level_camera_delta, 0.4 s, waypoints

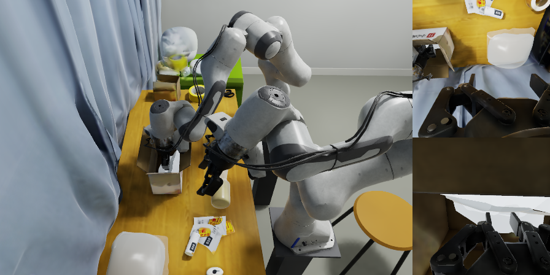R -175 1028 813, -2 100 1, 4 1 -100, 36. L -17 683 483, -47 88 0, -4 -2 -100, 87. Camera 1084, 0 72 69, 100 0 0

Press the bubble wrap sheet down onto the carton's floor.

R502432493499502497499
